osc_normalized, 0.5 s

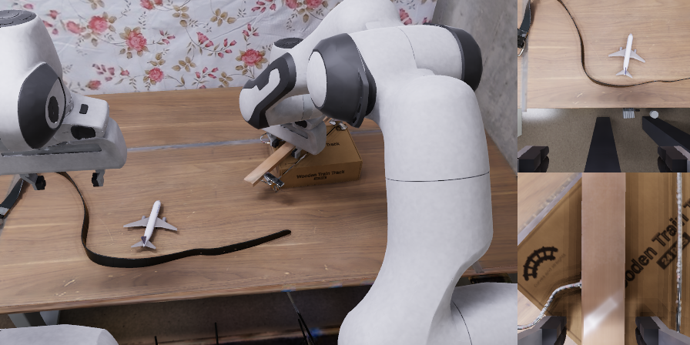R 647 -162 81, -1 0 -100, -70 -72 0, 50. L 334 243 314, 2 0 -100, -2 -100 0, 78. Camera -263 -1 875, 72 -8 -69, -10 -99 0

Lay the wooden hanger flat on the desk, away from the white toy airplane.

[0.004, 0.004, -0.005, 0.000, 0.000, 0.000, -0.25, 0.000, 0.000, 0.000, 0.000, 0.000, 0.000, -1.00]
